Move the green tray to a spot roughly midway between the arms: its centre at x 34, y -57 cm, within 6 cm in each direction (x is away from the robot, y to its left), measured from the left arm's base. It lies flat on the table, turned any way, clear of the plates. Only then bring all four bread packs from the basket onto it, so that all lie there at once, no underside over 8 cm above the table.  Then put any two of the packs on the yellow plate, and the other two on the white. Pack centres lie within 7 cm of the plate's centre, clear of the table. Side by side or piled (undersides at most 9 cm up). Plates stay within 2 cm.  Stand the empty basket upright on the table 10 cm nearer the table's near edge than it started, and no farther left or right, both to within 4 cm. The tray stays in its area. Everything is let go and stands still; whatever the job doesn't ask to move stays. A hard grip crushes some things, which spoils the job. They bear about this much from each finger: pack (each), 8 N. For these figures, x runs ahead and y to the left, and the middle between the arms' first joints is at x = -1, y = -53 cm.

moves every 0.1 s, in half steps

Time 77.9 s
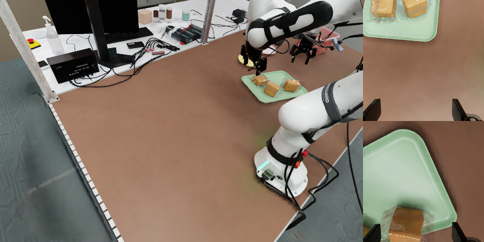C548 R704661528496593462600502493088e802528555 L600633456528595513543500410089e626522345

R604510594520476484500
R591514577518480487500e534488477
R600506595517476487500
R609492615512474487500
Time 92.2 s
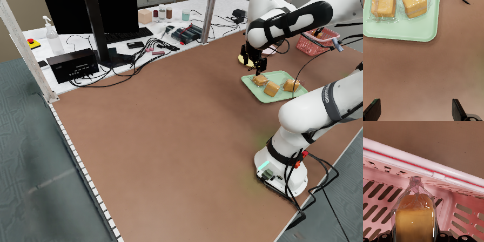C548 R799668660515596525564471571042e848536570 L600633456528595513543500409089e626522345

R504494494
hold
R497498503
R495500504
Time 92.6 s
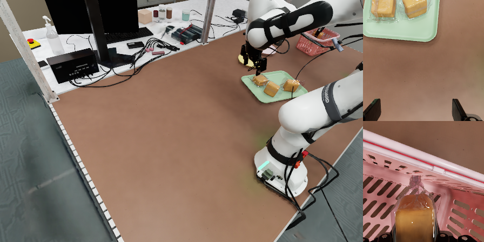C548 R800668660517595526564470571042e846534569 L600633456528595513543500409089e626522345

R495502504
R497502503
R496502501
R496502501
R496502501
R496504501
R496504501
R493480488
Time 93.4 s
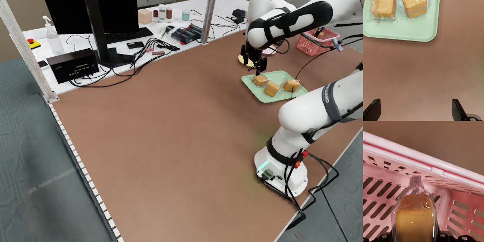C548 R800667660516595526564470571042e846534569 L600633456528595513543500409089e626522345

R492456473
R489420466
R499426470
R507414467503500490500
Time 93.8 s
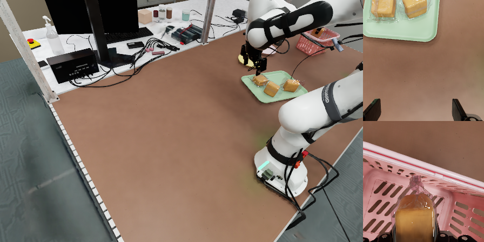C548 R796656657511596526565474571042e847531560 L600633456528595513543500409089e626522345

R512440470500502487500
R505422462498502488500
R496404456496502491500
R479408444496502495500
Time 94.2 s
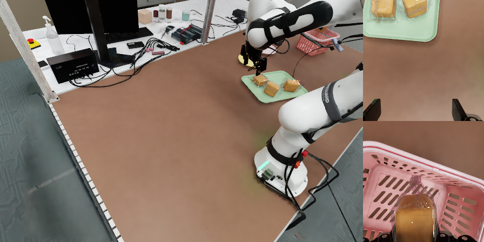C548 R794645653515595527563470571042e848528551 L600633456528595513543500409089e626522345

R463420435
R441456422495502504500
R423490409493504505500
R407518390493504503500
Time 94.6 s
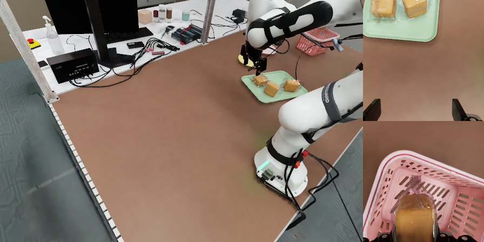C548 R784638643512596525563473573042e853529548 L600633456528595513543500409089e626522345

R398532376492504501500
R394536367492506501500
R393536363492506501500
R394536367494506500500e473498530
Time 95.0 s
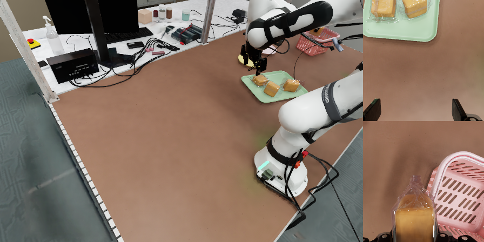C548 R767643623510597521563478575042e850528550 L600633456528595513543500409089e626522345

R395536369494506500500e458494531
R394538371494506500500
R393538374496506501500
R390540377498506501500
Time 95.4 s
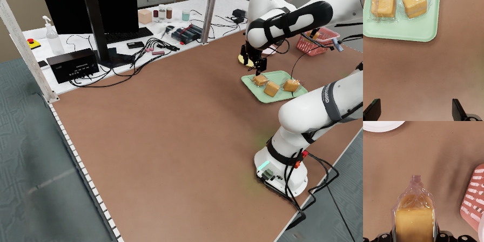C548 R752647604507598516563483576042e846528553 L600633456528595513543500409089e626522345

R388544380498506501500
R387546380498506501500e374478494
R387546382e364480480
R384544385502506499500
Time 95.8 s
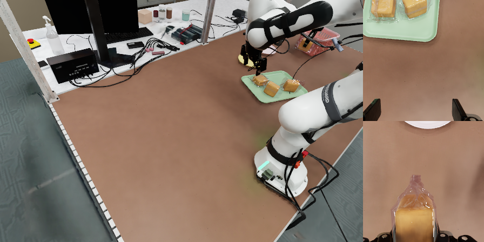C548 R735653583504599512563488577042e832525554 L600633456528595513543500409089e626522345

R380540391502506499500
R376540397502504499500
R375540402504504499500
R372542403506502500500
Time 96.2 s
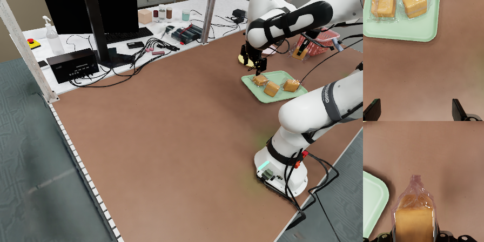C548 R716660559502600505564495576042e811523543 L600633456528595513543500409089e626522345

R370542404508500499500
R369544402508498499500
R367546396508498499500e371560333
R372548399506498500500e383568349
